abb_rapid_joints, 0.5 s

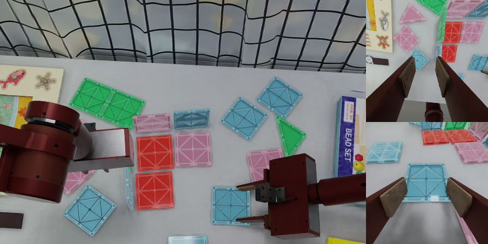R joints 138 -78 -99 -67 65 92 -83, 384 -141 23, 0 77 -64, 100 0 0, 55. L joints -60 101 -152 106 58 53 -104, 398 128 166, 14 2 -99, 15 -99 0, 27. Camera 149 -34 917, 41 2 -91, 6 -100 0
T_ROB_R: MoveAbsJ [137.8,-78.5,-98.6,-67.4,64.6,91.7,-83.1], vmax, fine, tool0;
T_ROB_R: g_MoveTo 55.3;
T_ROB_L: MoveAbsJ [-60.2,100.6,-151.7,105.7,58.2,53.1,-104.5], vmax, fine, tool0;
T_ROB_L: g_MoveTo 27.3;

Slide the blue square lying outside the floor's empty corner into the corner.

T_ROB_R: MoveAbsJ [140.0,-79.9,-100.0,-64.8,63.8,91.8,-83.9], vmax, fine, tool0;
T_ROB_L: g_MoveTo 26.6;
